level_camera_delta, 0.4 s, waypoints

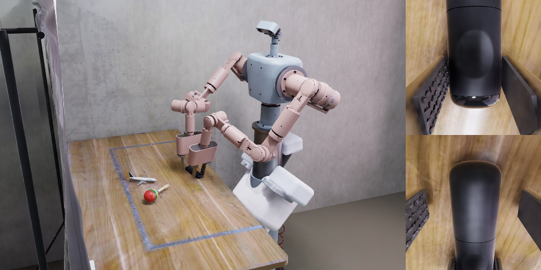R -68 847 1833, -1 100 1, 85 0 52, 73. L -24 856 1764, -16 95 26, 85 0 53, 41. Camera 873, 0 34 94, 100 0 0

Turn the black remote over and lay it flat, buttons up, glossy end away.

R481431510467496476507 L492453500538495528489
